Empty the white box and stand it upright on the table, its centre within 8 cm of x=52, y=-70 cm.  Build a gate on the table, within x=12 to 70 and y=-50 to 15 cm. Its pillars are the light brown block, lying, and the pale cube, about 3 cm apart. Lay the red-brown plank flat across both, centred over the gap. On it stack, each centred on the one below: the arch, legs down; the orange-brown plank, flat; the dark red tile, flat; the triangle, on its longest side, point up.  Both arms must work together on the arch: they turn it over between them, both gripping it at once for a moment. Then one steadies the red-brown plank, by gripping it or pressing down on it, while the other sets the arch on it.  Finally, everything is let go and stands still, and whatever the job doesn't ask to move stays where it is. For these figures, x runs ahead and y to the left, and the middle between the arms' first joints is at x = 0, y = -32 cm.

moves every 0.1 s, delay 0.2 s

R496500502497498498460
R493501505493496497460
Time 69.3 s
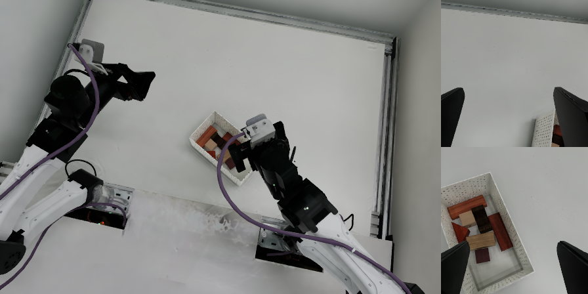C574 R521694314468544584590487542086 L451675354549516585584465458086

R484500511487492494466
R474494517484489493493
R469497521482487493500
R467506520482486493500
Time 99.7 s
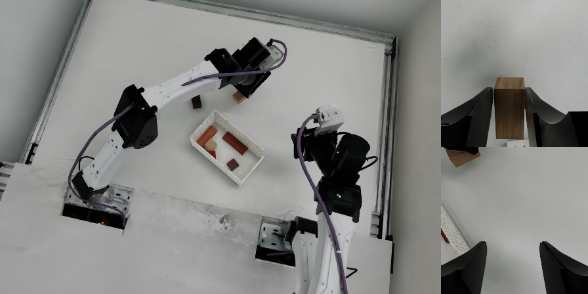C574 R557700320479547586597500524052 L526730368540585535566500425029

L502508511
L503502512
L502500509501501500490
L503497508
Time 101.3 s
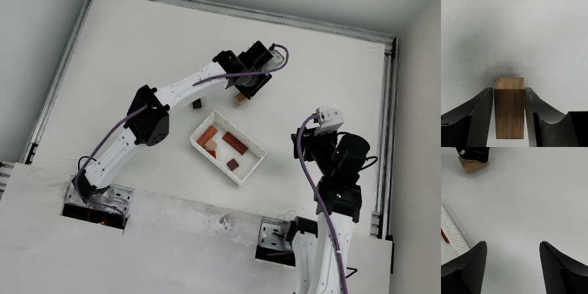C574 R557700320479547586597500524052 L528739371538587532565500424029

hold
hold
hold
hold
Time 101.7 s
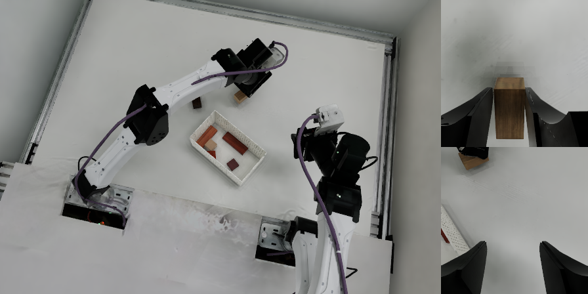C574 R557700320479547586597500524052 L527738371538587532565500424029

L500504501499499501490
L499507503
L499509504498498500490
L498508503
L498507503
L499507502
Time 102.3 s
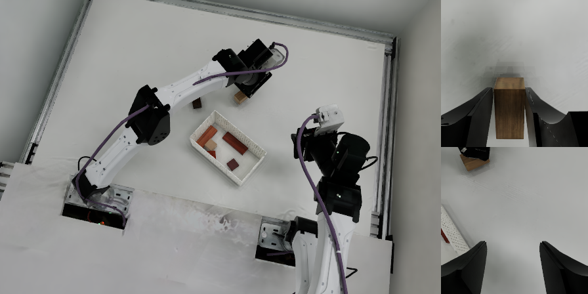C574 R557700320479547586597500524052 L527740372537587532565500424029

L500509502
L501509501
L501508501
L501507501
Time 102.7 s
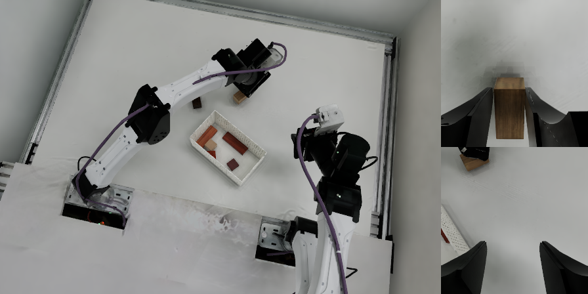C574 R557700320479547586597500524052 L527741372537588531565499424029

L501507501
L500507500
L500506500
L500505500
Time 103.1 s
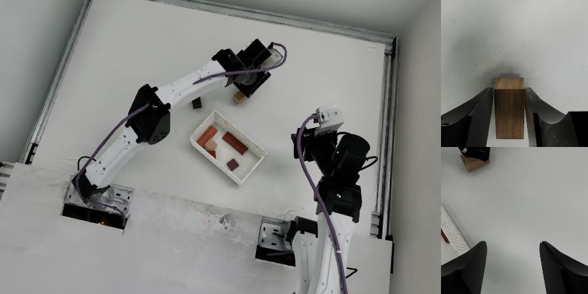C574 R557700320479547586597500524052 L527742372537587531565499424029

hold
hold
hold
hold
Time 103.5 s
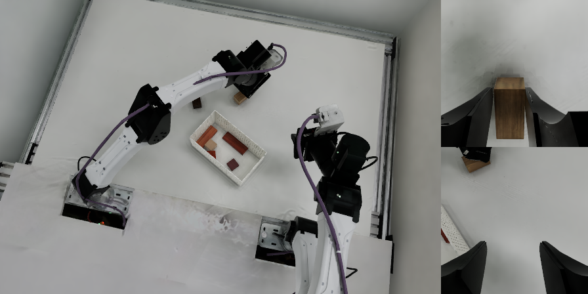C574 R557700320479547586597500524052 L527743373537587532566499425029

hold
L498501499
L498501499499500500523
L498501499499500500523
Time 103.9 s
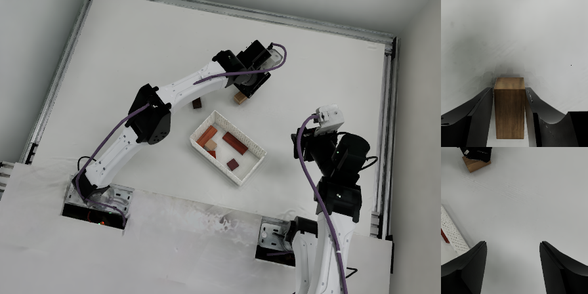C574 R557700320479547586597500524052 L527743373538587532566499425029

L498500499500500500520
L501494501
L503492502
L504489502
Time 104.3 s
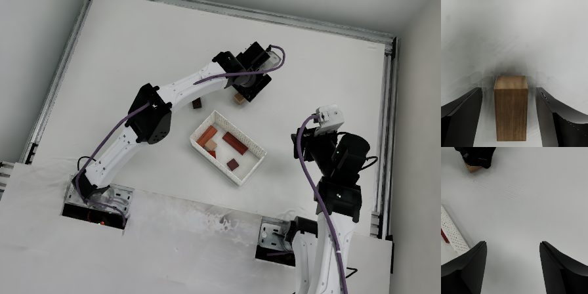C574 R557700320479547586597500524052 L526746372536588530566498425050

L504488503
L504488502
L504489502
L503477502
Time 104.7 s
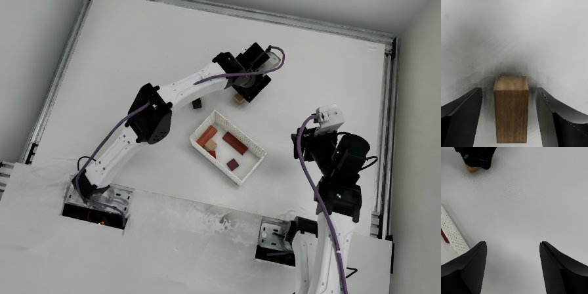C574 R557700320479547586597500524052 L526746372536588530566498425050

L503466502502500498500
L503443502507500492500
L501429500510500487500
L494426491511499486500
L496421489513499483500
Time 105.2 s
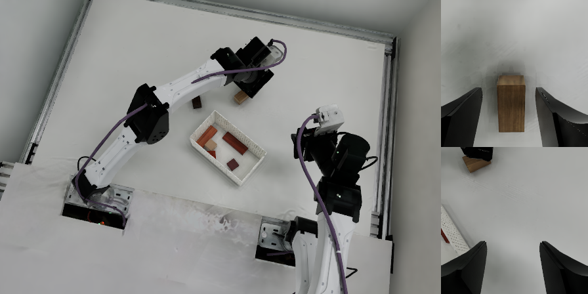C574 R557700320479547586597500524052 L526735372540585533566498425050

L494446480509498489500
L488474473503497496500
L486498465497497504500
L483514457493497509490
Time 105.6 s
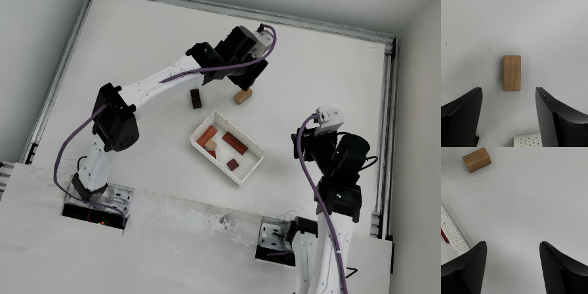C574 R557700320479547586597500524052 L522712369551575542567496426050

L478516454491497511490
L472514452490496513492
L476509464493496511500
L476507464493496511500
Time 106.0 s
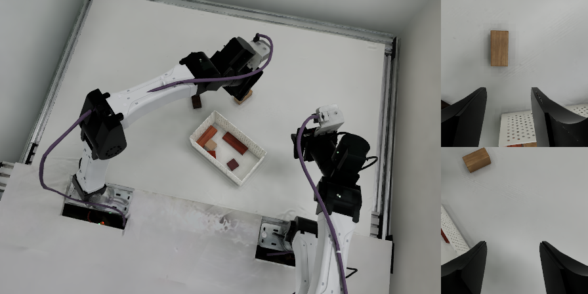C574 R557700320479547586597500524052 L517712357547580539569495428041

L473511461492496512500
L468515454490496514500
L473514461492497513500
L472512461492497513500
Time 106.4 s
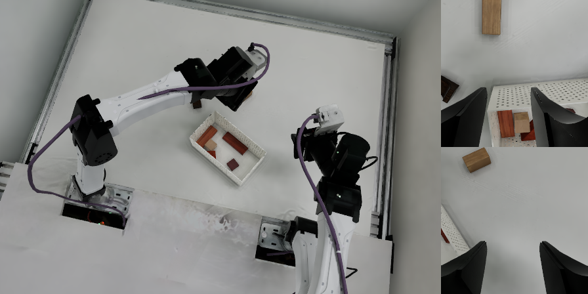C574 R557700320479547586597500524052 L513711349542583536571495430041

L472513462492497513500
L469515459492497514500
L472514463493497514500
L476518470494497512500
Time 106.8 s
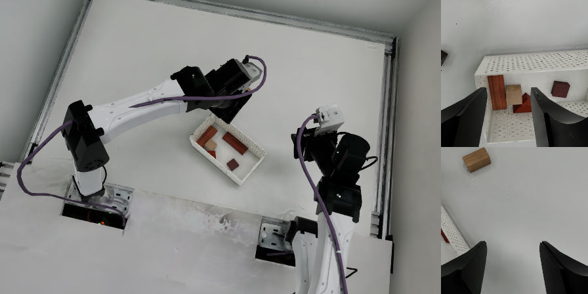C574 R557700320479547586597500524052 L506711337534589530573495432041

L479522477494497512500
L480525482495498511500
L483524484496499510500
L486521485497499509500
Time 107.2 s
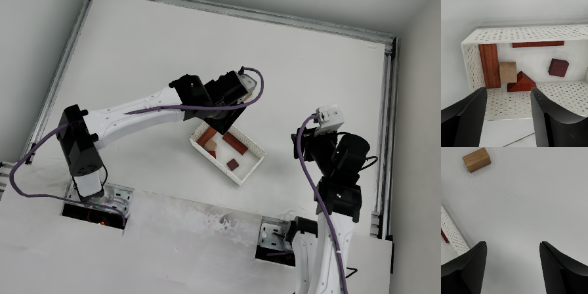C574 R557700320479547586597500524052 L502713331530592527574496433041

L488519486497499508500
L490516487498500507500
L489516488498500507500
L489516488498500507500
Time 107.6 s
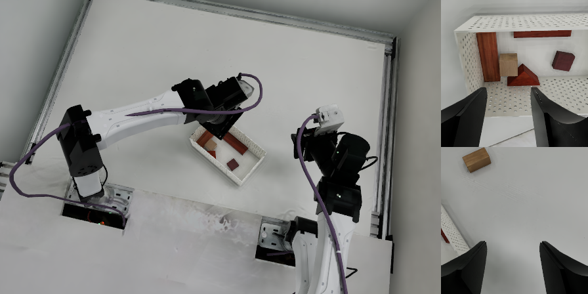C574 R557700320479547586597500524052 L500717329526594525575497434041

L491513490498500506500
L493511491499500505500
L494509492499500505500
L494509493499500505500
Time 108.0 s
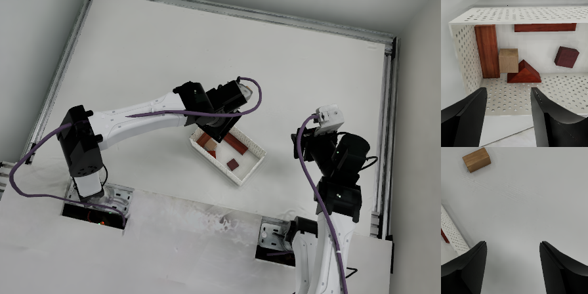C574 R557700320479547586597500524052 L499719327523594523576497435041

L494508493499501505500
L494508494499501505500
L494508494499501505500
L493508495499500505500
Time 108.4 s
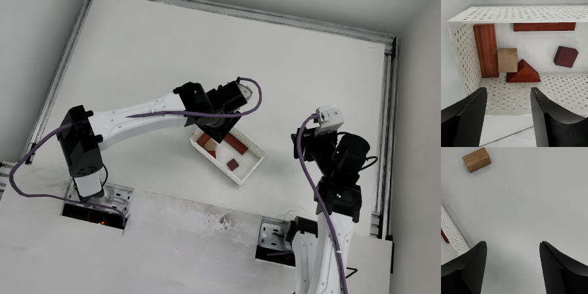C574 R557700320479547586597500524052 L499719327523594523576497435041

L493508497499500504500
L495506499500500503500
L497505500
L500502501
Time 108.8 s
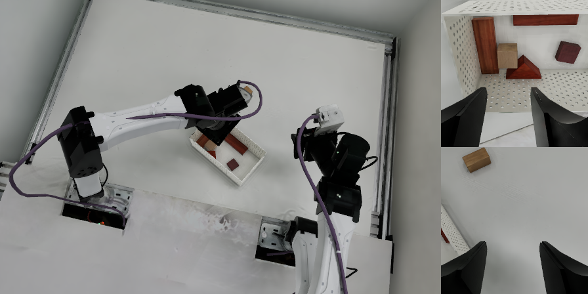C574 R557700320479547586597500524052 L497720325520595522575499434041

L501502501
hold
hold
hold
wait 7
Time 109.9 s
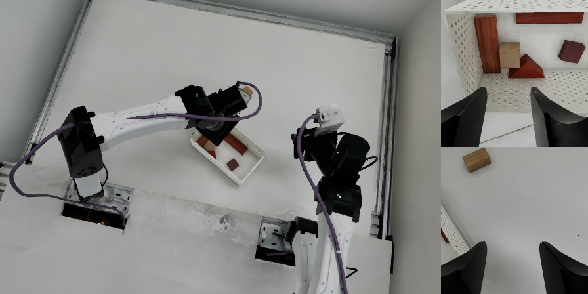C574 R557700320479547586597500524052 L497721325519595523575500434041

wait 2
L501509500
L501519500
L500528500
L501529500
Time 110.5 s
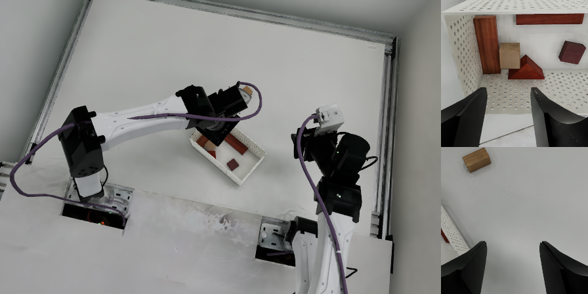C574 R557700320479547586597500524052 L497723325519595523575500434041

L504525501
L506519502
L506514503
L505511502
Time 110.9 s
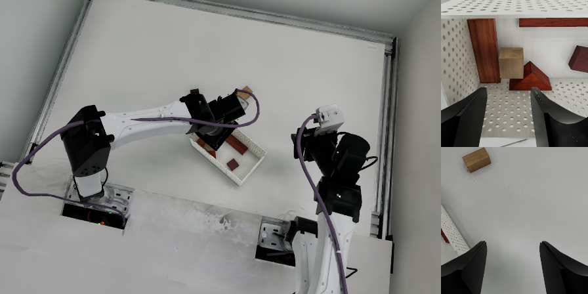C574 R557700320479547586597500524052 L496731324517596522575501434041

L504510502
L503509501
L502510501
L502510501
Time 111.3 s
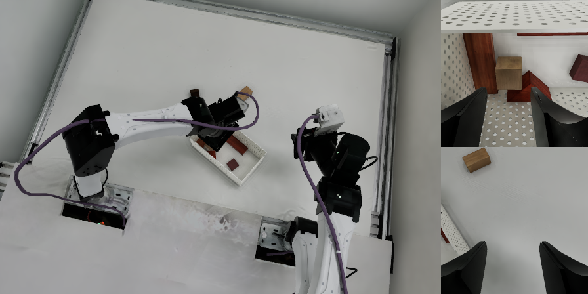C574 R557700320479547586597500524052 L497735325519596523575500434041

L501508500
L501505500
L501502500
hold
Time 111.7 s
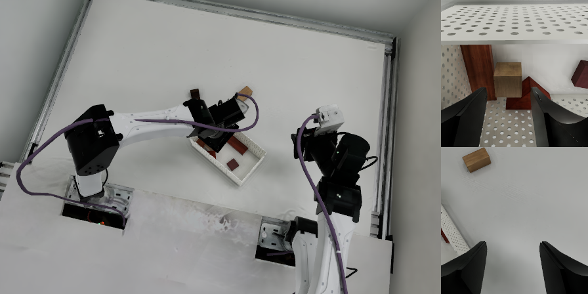C574 R557700320479547586597500524052 L497738325519595523575500434041

hold
hold
hold
hold
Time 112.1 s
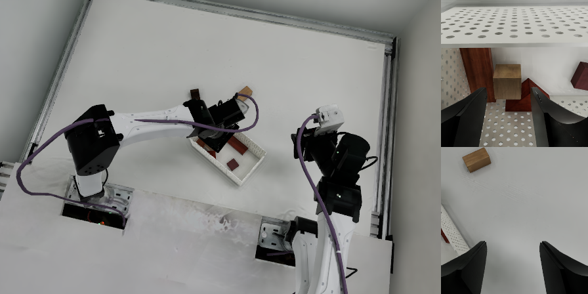C574 R557700320479547586597500524052 L497738325520595523575500434041

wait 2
L500504500
L500507500
L500508500
L500509500
L501509500
L501509501
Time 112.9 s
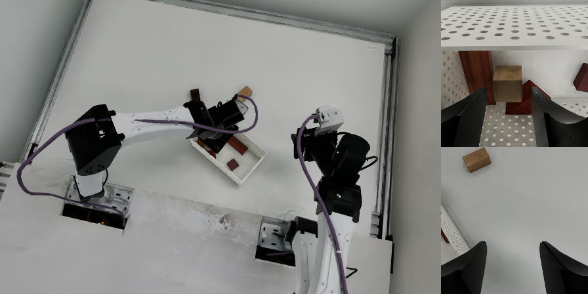C574 R557700320479547586597500524052 L497740325519595523575500434041

L502509501
L502506501
L502504501
L501501501
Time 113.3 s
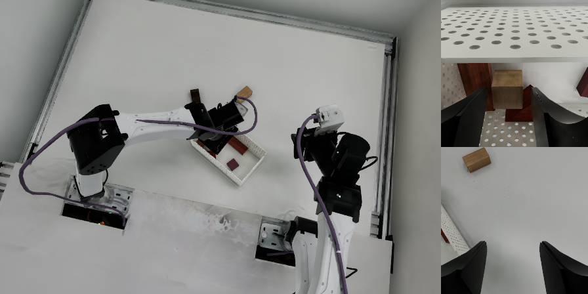C574 R557700320479547586597500524052 L497742325519595523576500434041

hold
hold
hold
L500500500500500500472
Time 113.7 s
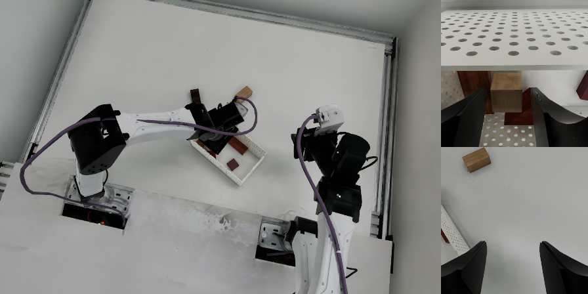C574 R557700320479547586597500524052 L497743325520595523576500434041

L500501500500500500472
L500500500499500500481
L500500500499500501485
L500500500499500501485
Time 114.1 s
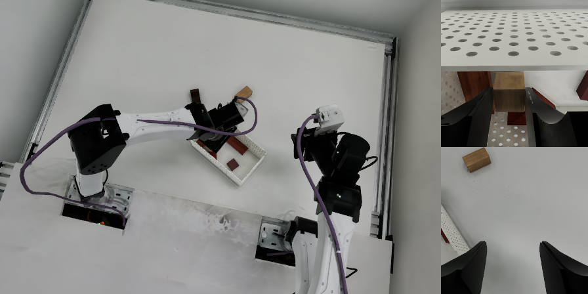C574 R557700320479547586597500524052 L497743325520595523576500434028

L500500500500500500485
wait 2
L500489500
L500477500
L500454500
L502431501
L503414502
L500429500
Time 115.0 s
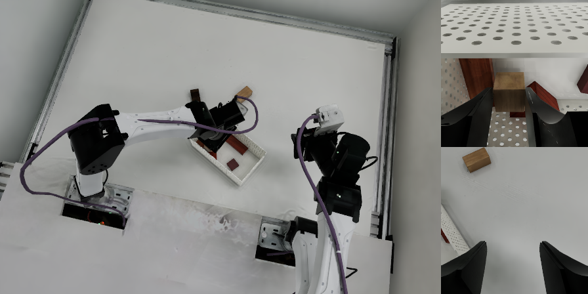C574 R557700320479547586597500524052 L497737325517596522575501434028

L494427497
L489429495
L491420496
L496433505500501500490
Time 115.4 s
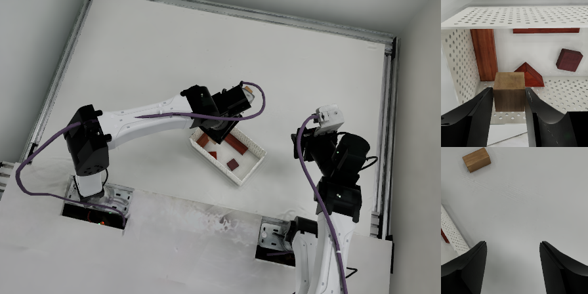C574 R557700320479547586597500524052 L499719326519596523575501434028

L496455513499503502490
L497489523497504505490
L499510532496505507490
L503513540497505505490
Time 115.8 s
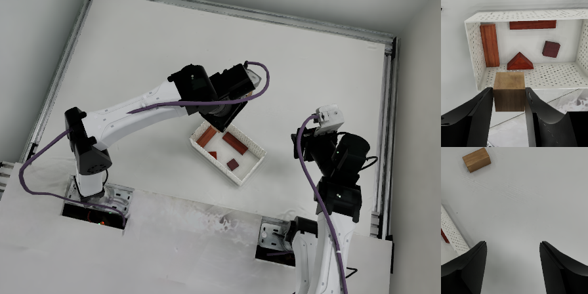C574 R557700320479547586597500524052 L503700329524594524573499432028

L503503531499504501490
L506503528500505498490
L506506525500505498490
L511512532501505497490
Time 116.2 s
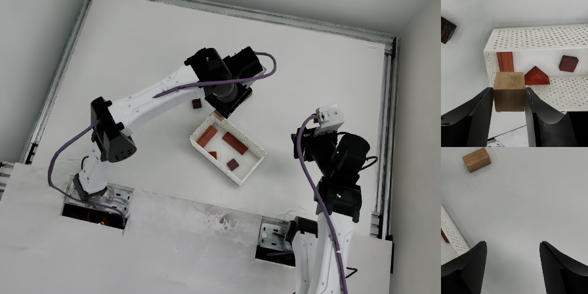C574 R557700320479547586597500524052 L504707340518596521572502431028

L510513530501504498490
L510517530501504497490
L512517529502504496490
L516519532502505494490
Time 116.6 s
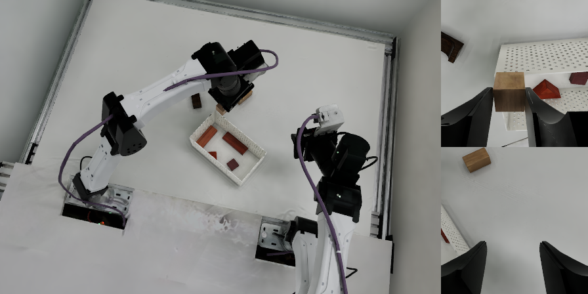C574 R557700320479547586597500524052 L506715347516597519569502427028

L514514529502504494490
L512518523502503494490
L508518516503502494490
L508518512503501494490
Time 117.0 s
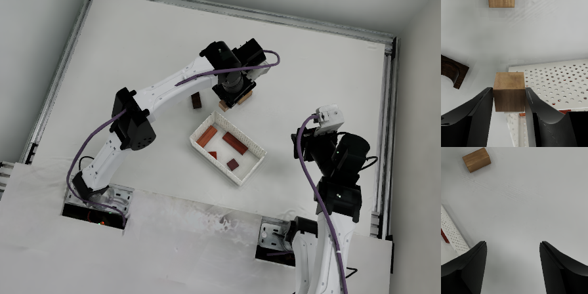C574 R557700320479547586597500524052 L508725354517597517566502425028

L506516510502501495490
L509500511504500493490
L509497511504500492490
L504501509503499494490
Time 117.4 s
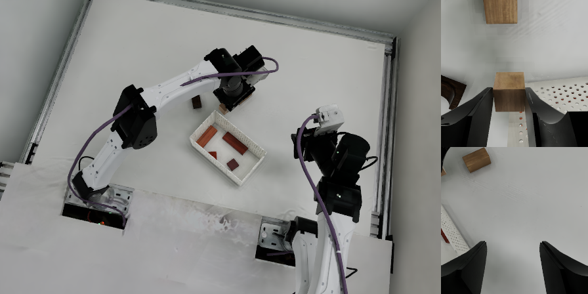C574 R557700320479547586597500524052 L509733355517597517565502424028

L502501507502499495490
L503496508502499495490
L504493509503499494490
L504494508502499494490
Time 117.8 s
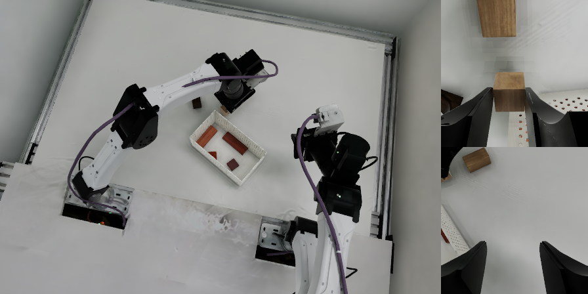C574 R557700320479547586597500524052 L510738355518597517565502424028

L502496507502499495490
L502493507502499495490
L502491507502499495490
L502489507502499495490
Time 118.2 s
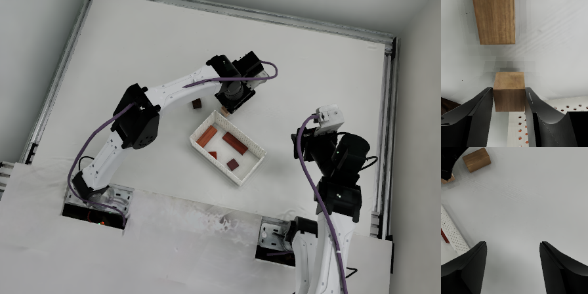C574 R557700320479547586597500524052 L510741355518597517565502424028

L501487507502499496490
L501487507502499496490
L501486507502499496490
L501486506502499496490
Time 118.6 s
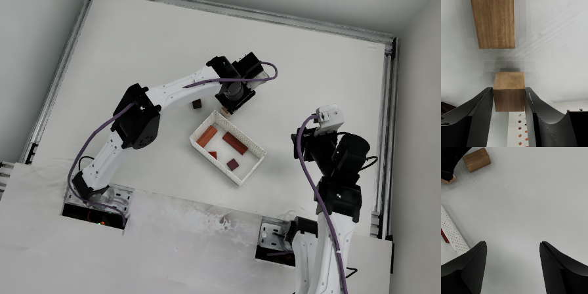C574 R557700320479547586597500524052 L510741355519597518565501424028

L501487506502499496490
L501487504501500496490
L501487503501500497490
L503488501501500497490
L502492500
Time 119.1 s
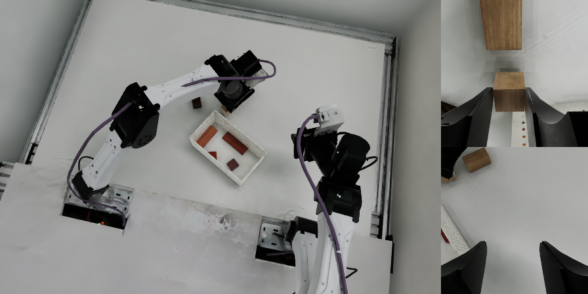C574 R557700320479547586597500524052 L510740357520596518565500424029

L502497500
hold
L500503499
L500503499
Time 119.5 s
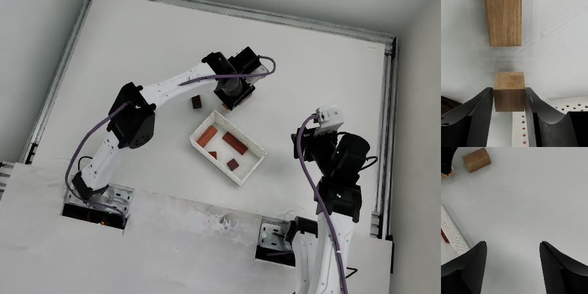C574 R557700320479547586597500524052 L510737357523595519565500424029

L500503499
L500503499
L500503499
L500502499
L500503499
L500502499
L500503499
L500502500
L500502500
L499502500
L500502500
L499507501499499500490
L499510501499497500490
L499513502498496499490
L499513501498497500490
L498515501498497500490
L498517502498497500490
L497520502498497500490
